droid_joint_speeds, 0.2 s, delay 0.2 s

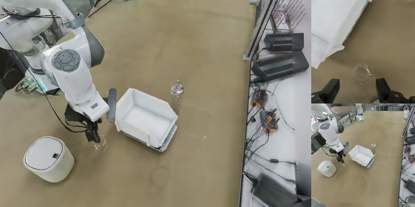R joints -15 4 -16 -133 3 136 -55, 438 -261 129, -1 2 -100, 38 -92 -3, 64. Camera 779 -587 836, -20 58 -79, 95 31 -1

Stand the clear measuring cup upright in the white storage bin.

[0.00, 0.03, 0.00, -0.03, 0.01, 0.08, -0.12, 0.01]
